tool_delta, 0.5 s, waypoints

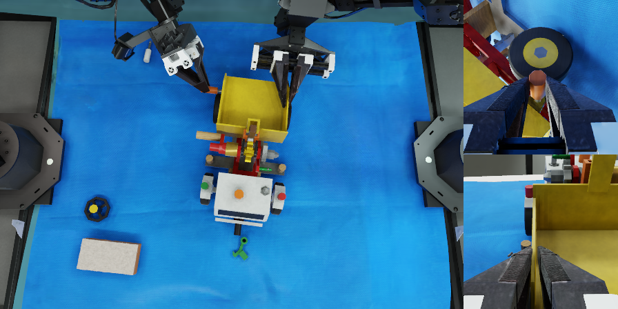R 110 549 232, -12 10 -99, -99 -1 12, 3. L -52 588 279, 42 63 -65, 5 70 71, 12. Camera 657, 1 97 23, 100 -1 0

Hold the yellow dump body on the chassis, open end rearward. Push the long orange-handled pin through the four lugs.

R500500500500500500497 L486498508500499499488
